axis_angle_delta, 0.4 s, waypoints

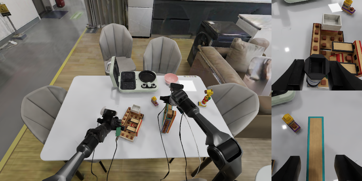R 435 -176 236, 55 -15 -82, -28 -96 -1, 43. L 336 166 189, 71 -29 -64, -36 -93 3, 27. Camera -74 79 875, 69 -4 -73, -3 -100 2

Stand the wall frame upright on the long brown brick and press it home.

right position: 0.1 -0.1 0.0; rotation: -0.13 -0.96 0.23 0.2; gripper: 4.3
left position: -0.4 0.2 0.4; rotation: 0.26 0.82 -0.52 0.4; gripper: 3.9
